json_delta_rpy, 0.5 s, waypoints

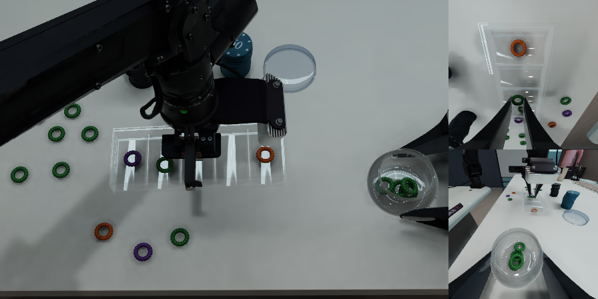R 291 -156 25, 1 94 -35, 100 -1 0, 74. L 341 81 33, -1 1 -100, -100 -1 1, 20. Camera 5 3 685, 45 6 -89, 0 -100 -7

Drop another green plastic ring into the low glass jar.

{"right": {"position": {"x": 0.0, "y": 0.2, "z": 0.4}, "rotation": {"roll": 0.1, "pitch": 0.5, "yaw": 0.0}, "grip": 0.37}, "left": {"position": {"x": -16.7, "y": -66.2, "z": 37.5}, "rotation": {"roll": -16.7, "pitch": 0.0, "yaw": 0.6}, "grip": 0.00}}
